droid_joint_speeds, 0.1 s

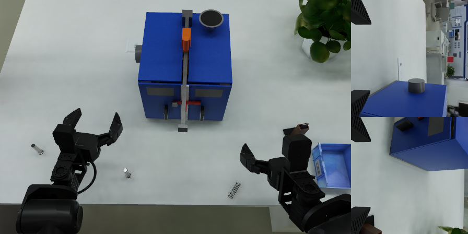R joints 4 -12 -9 -145 -33 83 -11, 475 -225 113, 78 14 -61, 15 -99 -3, 108. L joints 2 10 6 -116 8 35 -9, 584 248 101, 95 -11 -30, -12 -99 -1, 108. Camera 159 4 871, 46 2 -89, 1 -100 -1

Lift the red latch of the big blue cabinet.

[0.26, 0.04, 0.47, 0.02, 0.26, -0.72, -0.20, 0.37, -0.07, 0.09, -0.14, -0.50, 0.01, 0.90, -0.02, 0.37]
